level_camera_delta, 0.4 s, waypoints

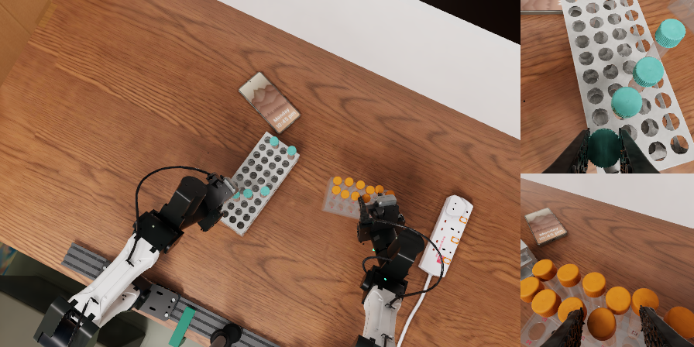R 256 1336 183, -17 41 90, 98 1 18, 37. L -91 1333 191, 52 75 40, 63 -3 -77, 20. Camera 1470, 0 98 18, 100 0 0

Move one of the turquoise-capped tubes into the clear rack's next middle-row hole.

R484422489504493499501 L506403505505500496495
